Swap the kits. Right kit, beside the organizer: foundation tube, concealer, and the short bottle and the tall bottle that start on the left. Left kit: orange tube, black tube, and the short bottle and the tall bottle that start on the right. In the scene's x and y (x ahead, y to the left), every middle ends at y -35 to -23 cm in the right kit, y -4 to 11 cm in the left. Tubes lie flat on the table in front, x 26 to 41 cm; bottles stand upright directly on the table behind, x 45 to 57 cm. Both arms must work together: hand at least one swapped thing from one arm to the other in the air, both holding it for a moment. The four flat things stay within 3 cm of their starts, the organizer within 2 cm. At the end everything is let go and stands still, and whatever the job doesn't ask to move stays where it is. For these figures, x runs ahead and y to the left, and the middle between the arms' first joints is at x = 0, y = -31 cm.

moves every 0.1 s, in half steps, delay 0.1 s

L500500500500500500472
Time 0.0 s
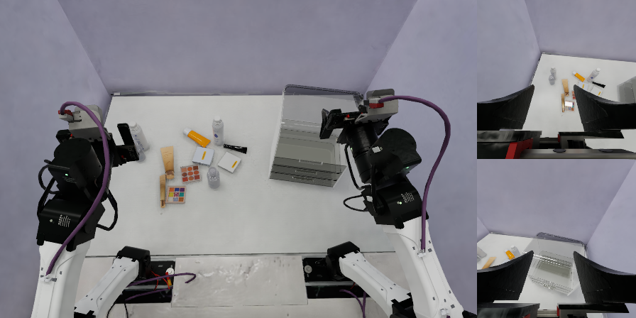C559 R561626365490495599599496510087 L425637353483517597599502517087

L500500500500500500472
L502508504497500499480
L501514506495500498500
L504536516486500496500
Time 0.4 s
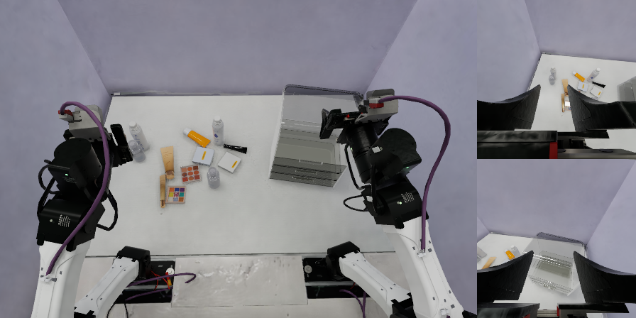C559 R561626365490495599599496510087 L425637353483518597599503517059

L509558525479498495500
L512590539466498492500
L516616546457496489500
L519638556448496485500
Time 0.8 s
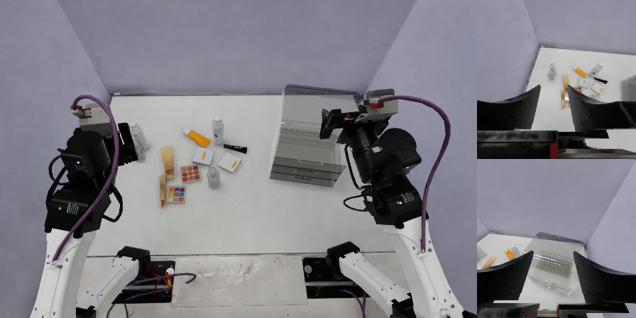C559 R561626365490495599599496510087 L426646357483529594599503517059

L520654557443496484500
L521658559442494482500
L521658559442494482500
L523658558441494480500
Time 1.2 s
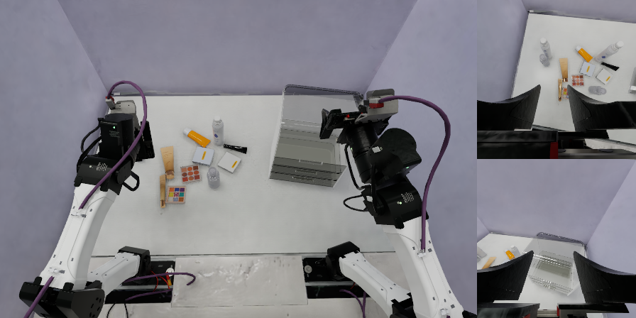C559 R561626365490495599599496510087 L430671369484559580599504517059

L522650556444492481500
L520644557445492480500
L521628559450492480500
L519598560460492481500
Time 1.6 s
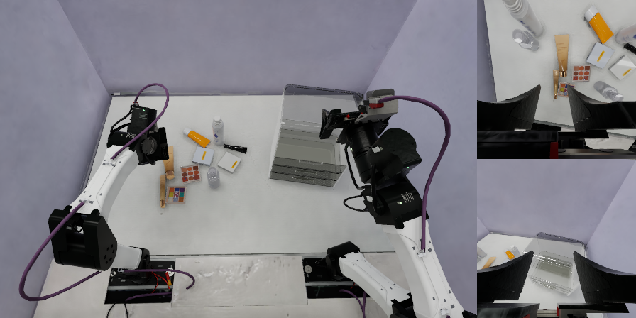C559 R561626365490495599599496510087 L433697376486582556598505517059

L519578558468492483500
L516556546476494486500
L510542535480494488500
L505520525486494492500
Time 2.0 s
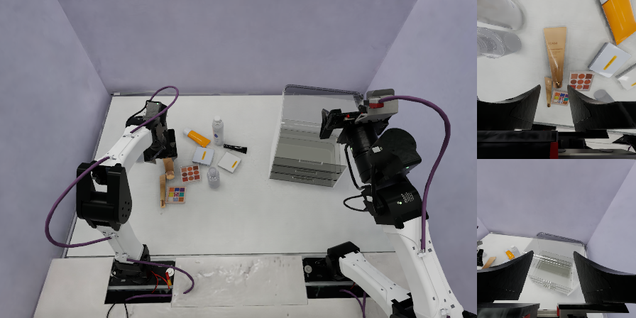C559 R561626365490495599599496510087 L437717385491594534598502519059

L501506518492494493500
L497492511495494496500
L495484507498496496500
L495482507
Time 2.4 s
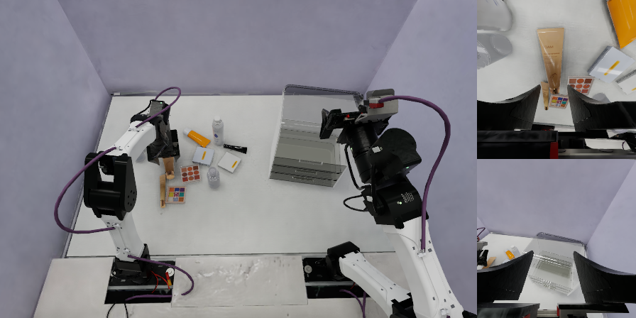C559 R561626365490495599599496510087 L438721387493596528598501519059

L494482506
L494484506
L494486506
L492486507
L492484507
L492486507
L492486507
L492484507
L492484507
L492484507
L492486507
L492484507
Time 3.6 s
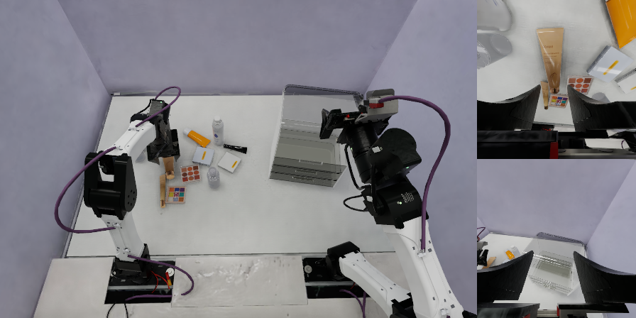C559 R561626365490495599599496510087 L438721387494596528598501519059

L494486506
L495490503
L496492502
L497490504
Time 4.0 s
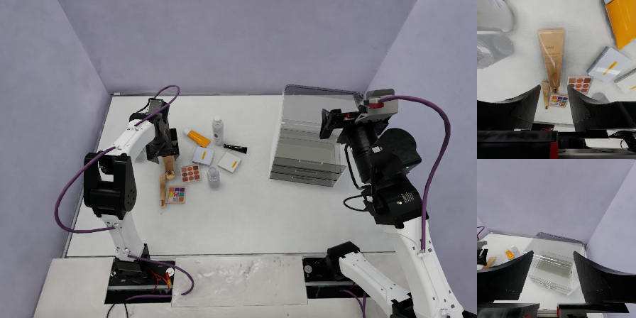C559 R561626365490495599599496510087 L437720388494596528598501520059

L497490504
L496490505
L496490505
L496490505
L496490505
L496492505
L497492504
L498496501
hold
